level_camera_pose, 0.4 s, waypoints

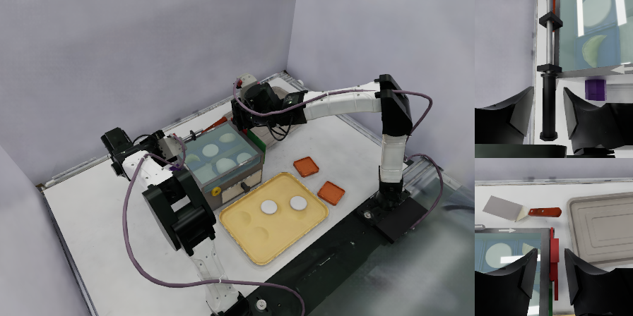R 8 698 773, -52 44 73, 82 0 58, 40. L -231 726 661, 46 40 79, 46 66 -60, 46. Camera 903, 0 76 65, 100 0 0
R502674443448544573582500558040 L442681415546540579546566440046

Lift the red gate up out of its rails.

R501677445447544572581501559040 L444681416549539578546564439045
